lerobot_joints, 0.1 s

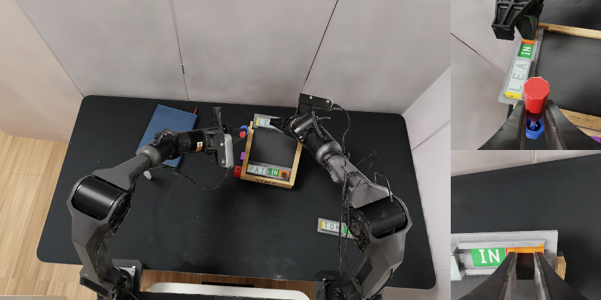R joints 23 110 -85 -24 46 48, 460 -177 164, 49 -8 -87, -19 -98 -2, 14. L joints -22 112 -66 76 -40 -15, 411 -8 197, 40 -83 -39, -82 -13 -56, 14. Camera -15 18 1012, 41 2 -91, 5 -100 1
{"right_j1.pos": 23.5, "right_j2.pos": 110.4, "right_j3.pos": -84.9, "right_j4.pos": -24.1, "right_j5.pos": 45.6, "right_j6.pos": 47.6, "right_grip.pos": 14, "left_j1.pos": -22.4, "left_j2.pos": 111.8, "left_j3.pos": -66.3, "left_j4.pos": 76.5, "left_j5.pos": -39.6, "left_j6.pos": -15.2, "left_grip.pos": 14}

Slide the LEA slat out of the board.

{"right_j1.pos": 23.8, "right_j2.pos": 109.7, "right_j3.pos": -84.3, "right_j4.pos": -24.9, "right_j5.pos": 45.5, "right_j6.pos": 48.3, "right_grip.pos": 10, "left_j1.pos": -22.4, "left_j2.pos": 111.8, "left_j3.pos": -66.1, "left_j4.pos": 76.8, "left_j5.pos": -38.5, "left_j6.pos": -15.6, "left_grip.pos": 0}
